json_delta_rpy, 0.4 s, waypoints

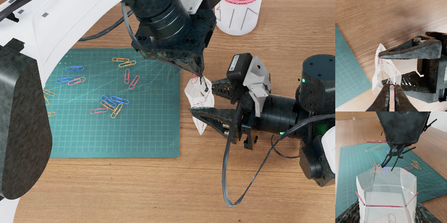R 368 -16 70, 32 93 -19, 94 -33 -2, 48. L 385 0 139, -3 -37 -93, -34 -87 36, 7. Camera -22 7 715, 50 5 -87, 4 -100 -3

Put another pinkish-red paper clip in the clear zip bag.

{"right": {"position": {"x": 0.0, "y": 0.0, "z": -0.1}, "rotation": {"roll": 0.0, "pitch": 0.1, "yaw": 0.0}, "grip": 0.46}, "left": {"position": {"x": 1.9, "y": -4.4, "z": -7.5}, "rotation": {"roll": 0.1, "pitch": 0.7, "yaw": 0.4}, "grip": 0.03}}
